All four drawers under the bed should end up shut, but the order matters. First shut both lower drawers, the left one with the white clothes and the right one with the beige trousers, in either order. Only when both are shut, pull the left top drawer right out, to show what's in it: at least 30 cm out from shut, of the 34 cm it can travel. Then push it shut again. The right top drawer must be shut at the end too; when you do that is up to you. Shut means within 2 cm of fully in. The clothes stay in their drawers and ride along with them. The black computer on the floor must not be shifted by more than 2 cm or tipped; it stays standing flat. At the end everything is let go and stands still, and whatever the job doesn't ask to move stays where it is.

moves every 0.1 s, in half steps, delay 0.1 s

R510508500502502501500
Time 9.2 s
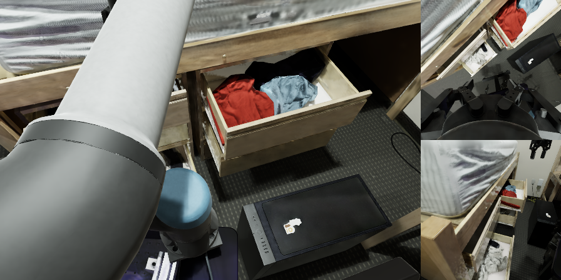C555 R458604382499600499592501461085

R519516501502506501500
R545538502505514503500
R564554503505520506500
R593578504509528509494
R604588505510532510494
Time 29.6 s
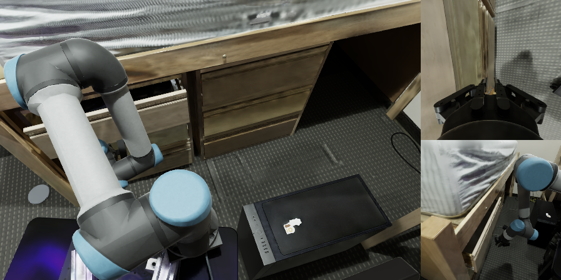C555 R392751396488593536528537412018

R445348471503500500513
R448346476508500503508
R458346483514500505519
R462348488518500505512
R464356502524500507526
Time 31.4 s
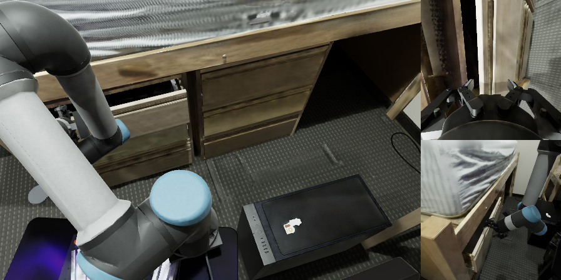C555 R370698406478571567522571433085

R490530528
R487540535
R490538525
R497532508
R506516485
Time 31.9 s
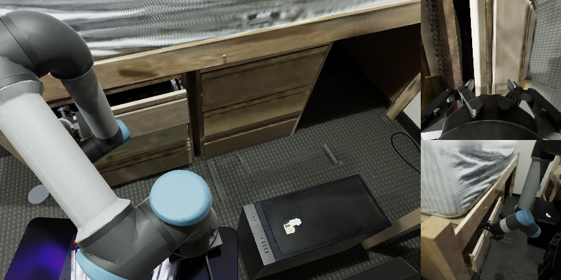C555 R368705410478571567522571433085

R508508474
R516496450490500498500
R520492433482500495500
R528486407470500491500
R532484395468500490500
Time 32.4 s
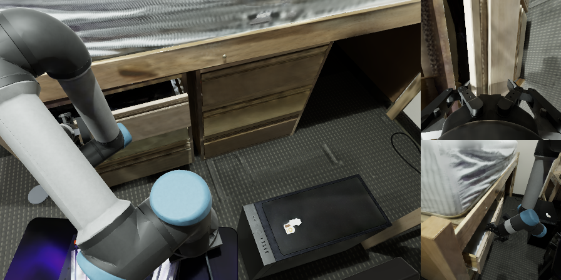C555 R371706401480576562523565428085

R535482388464500489492
R535482388465500487492
R535482388464498489485
R534484385464498489493
R533484391465500490486
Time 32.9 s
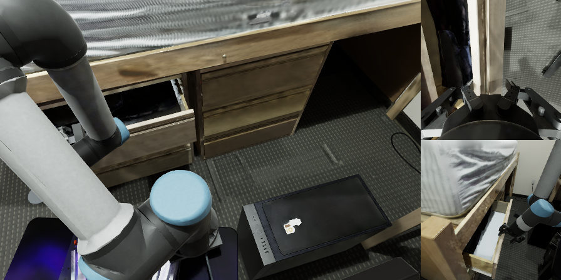C555 R379702377488591539528541413073

R531486397466500489492
R528488412472500490485
R525490422474500492492
R520492441482500495487
R516492450483500496494
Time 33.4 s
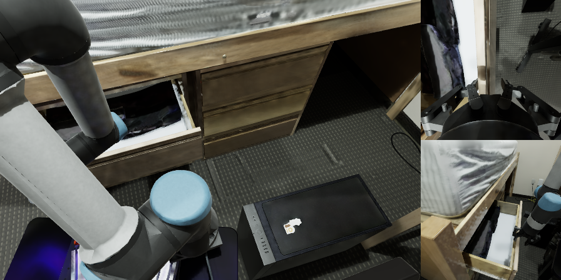C555 R385699357495598517530518406054

R510494465490500498488
R508494474492500497493
R504498488497500498494
R503498492
hold
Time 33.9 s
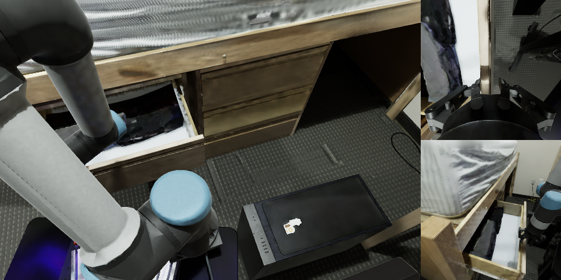C555 R387699351497599510530511405042

hold
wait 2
R498488499
R500478500
R499452502
R498432503
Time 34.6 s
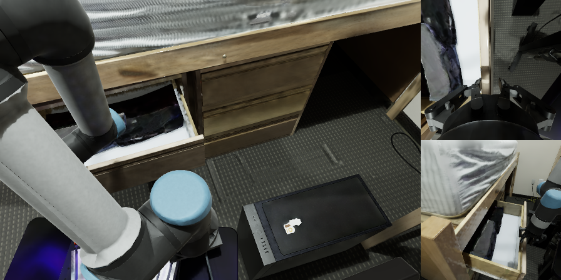C555 R387696351498599510531510405042

R504438481499500502500
R513460458497500500500
R519500438497500500491
R519522438497500500491
R513560458502500501476
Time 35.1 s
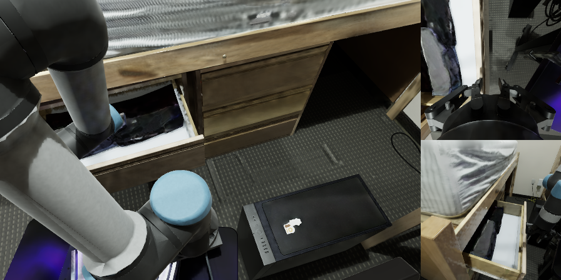C555 R390688343498600508531509405038

R506580477504500501484
R502588494506500502475
R502582494506500502489
R502568497504500501486
R501560498504500501500
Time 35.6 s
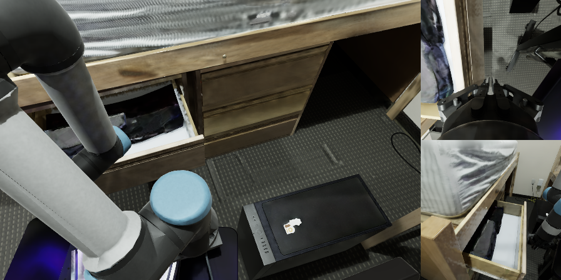C555 R391704339496599512530512406008

R498536510502500501494
R493520520
R492504529
R492502529
R487502542504500501500
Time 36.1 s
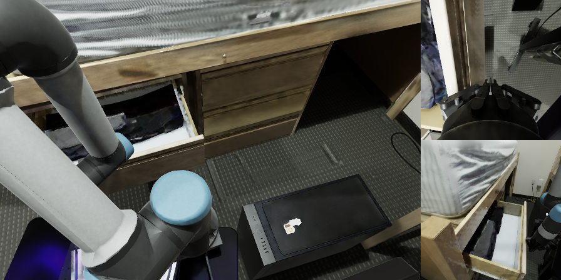C555 R390711342496599513531514406002

R481502555508500503500
R474502582514500505499
R468500597515500506499
R465500612518500505499
R464500614520500507499
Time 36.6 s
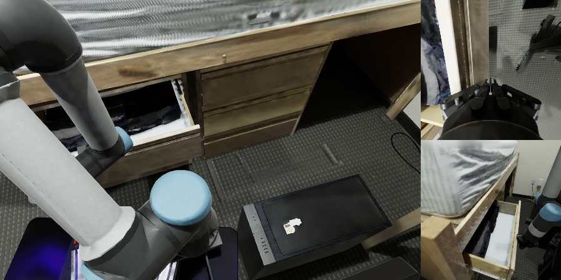C555 R385711357493598521530522407002

R466500615523502506499
R465500612524502507499
R465498612528502510499
R465500612530500509499
R466498615534500511499
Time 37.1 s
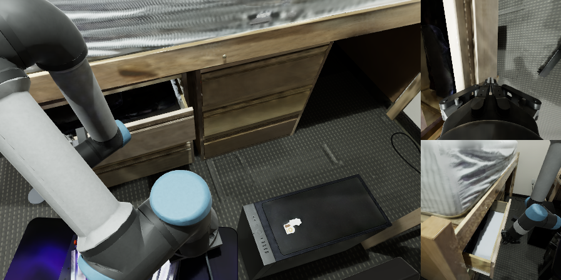C555 R377710381487592538528540413002

R466500615535500510499
R467498609534500511499
R471498604534500511499
R474498592528500510499
R477500584524502507499
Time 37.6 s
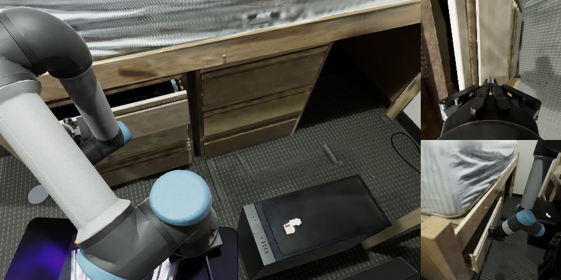C555 R369710405480577560524563427002

R479500571515502503499
R484500562510502502499
R488500548
R491502540
R495502528
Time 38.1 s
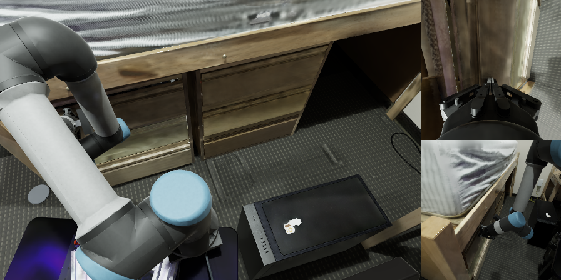C555 R365710419478571567522571433002

R498502520
R500502510
R500504507
R502504504
R502504504
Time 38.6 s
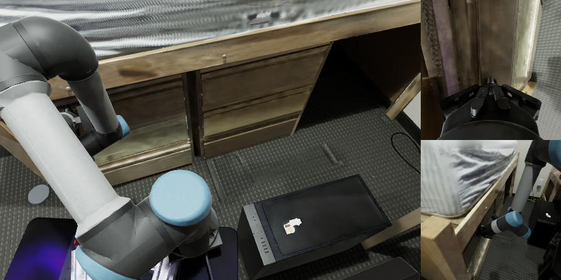C555 R364709421478571567522571433002

R502502504
R502502504
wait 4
R505500486
R510498472497500500499
R520492441494500498499
R526482418490500498499
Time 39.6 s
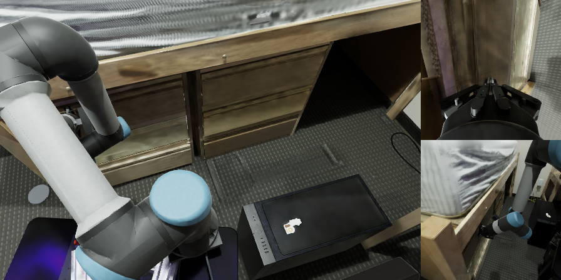C555 R365710419479571567522570432002

R525474412488498496514
R521468422488500496507
R517464434488500496521
R517462434488500496510
R516462435488498496531
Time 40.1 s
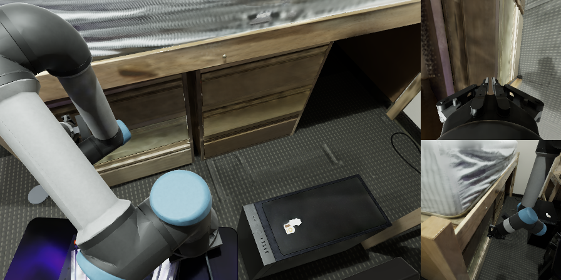C555 R371705402481578560524562426016

R517464434488498496519
R515466440488500496533
R516468443490500498521
R508474457491500499540
R505482469496500499532
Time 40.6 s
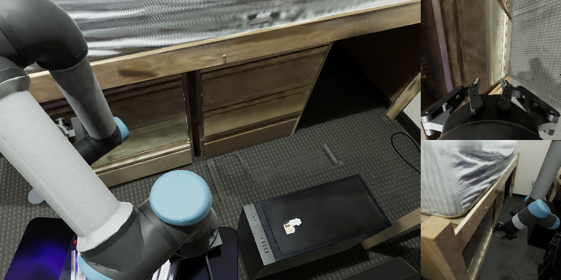C555 R375698389484584552526555420055

R500490486497500500527
R501494491500500500516
R500496497
R498496496
R498496496
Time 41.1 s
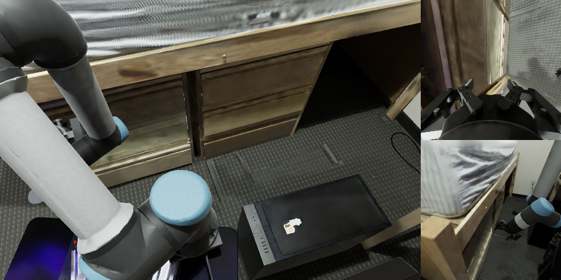C555 R376697386484585551526553419085

R498496496
hold
hold
hold
hold
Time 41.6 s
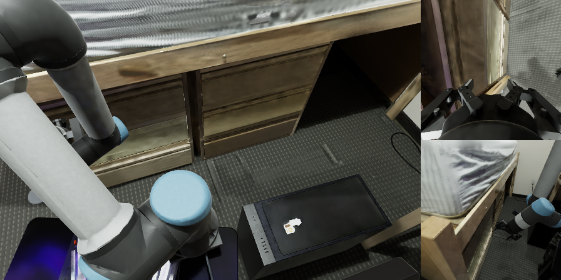C555 R376697386484585551526553419085

hold
hold
hold
hold
hold
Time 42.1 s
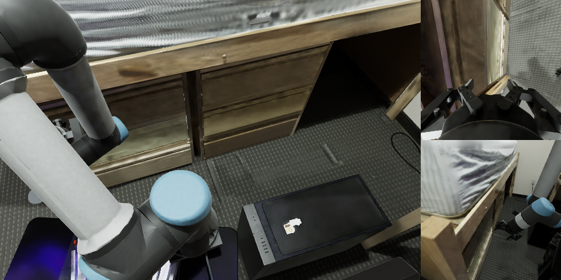C555 R376697386484585551526553419085

hold
hold
hold
hold
hold
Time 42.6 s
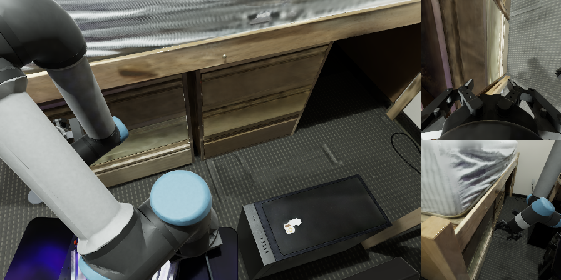C555 R376697386484585551526553419085

done
